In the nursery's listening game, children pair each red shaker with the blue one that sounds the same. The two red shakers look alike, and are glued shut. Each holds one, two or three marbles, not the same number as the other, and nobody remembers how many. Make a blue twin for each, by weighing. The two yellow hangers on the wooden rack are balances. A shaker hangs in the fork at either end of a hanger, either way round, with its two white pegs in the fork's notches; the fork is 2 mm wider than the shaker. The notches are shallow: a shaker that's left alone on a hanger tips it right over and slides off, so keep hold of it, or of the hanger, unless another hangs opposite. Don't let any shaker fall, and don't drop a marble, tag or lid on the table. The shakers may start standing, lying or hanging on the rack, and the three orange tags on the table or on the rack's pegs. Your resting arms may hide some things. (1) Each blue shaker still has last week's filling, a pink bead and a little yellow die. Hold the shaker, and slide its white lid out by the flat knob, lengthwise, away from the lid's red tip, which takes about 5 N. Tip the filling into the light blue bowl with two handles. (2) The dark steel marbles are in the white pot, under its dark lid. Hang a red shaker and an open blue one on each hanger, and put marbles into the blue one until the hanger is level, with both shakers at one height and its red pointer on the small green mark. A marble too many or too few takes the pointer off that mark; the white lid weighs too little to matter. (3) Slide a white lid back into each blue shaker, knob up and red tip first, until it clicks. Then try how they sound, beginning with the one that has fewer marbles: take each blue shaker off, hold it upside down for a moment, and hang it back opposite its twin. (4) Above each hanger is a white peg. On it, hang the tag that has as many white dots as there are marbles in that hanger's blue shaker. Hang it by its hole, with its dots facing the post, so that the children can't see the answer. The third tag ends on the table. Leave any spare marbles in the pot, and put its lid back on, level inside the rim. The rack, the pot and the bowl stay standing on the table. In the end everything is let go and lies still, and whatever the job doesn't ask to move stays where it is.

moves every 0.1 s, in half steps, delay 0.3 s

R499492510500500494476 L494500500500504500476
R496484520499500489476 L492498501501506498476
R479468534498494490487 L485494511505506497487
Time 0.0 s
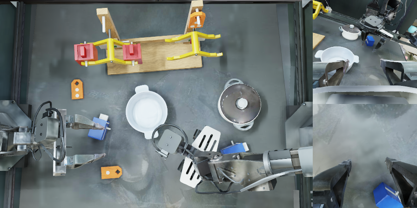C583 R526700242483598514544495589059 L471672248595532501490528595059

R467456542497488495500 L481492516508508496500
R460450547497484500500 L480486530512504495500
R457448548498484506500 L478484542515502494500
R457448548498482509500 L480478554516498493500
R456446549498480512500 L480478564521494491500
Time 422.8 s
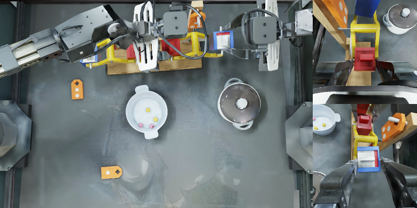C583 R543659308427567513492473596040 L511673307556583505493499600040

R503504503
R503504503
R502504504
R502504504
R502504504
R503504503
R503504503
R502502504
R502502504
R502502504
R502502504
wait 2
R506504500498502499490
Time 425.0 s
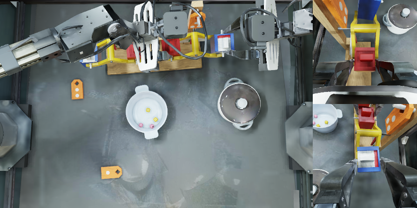C583 R544663308428569509493480598040 L510673307556583505493499600040

R495502506487502500490
R495506506487502500490
R494506508487500500490
R494506508486500501490
R494506508486500501490
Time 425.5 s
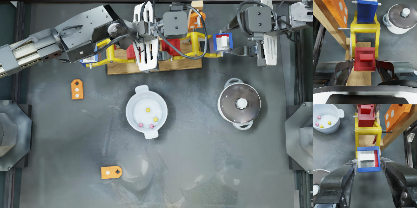C583 R544665309429570503493489599040 L510673307556583505493499600040

R496506507490502502490
R496506507493502502490
R496508507
R496508505
R499506504
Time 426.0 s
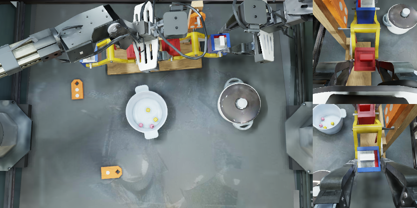C583 R543668310429570496493499600040 L510673307556583505493499600040

R500508503
R502510501
R502510501
R502506501
hold
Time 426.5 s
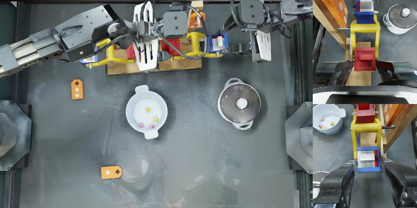C583 R543670310429570495493500600040 L510673307556583505493499600040

hold
hold
hold
R502500501500500500520 L500502500499500502520
R500500500500500500520 L500502500500500500520
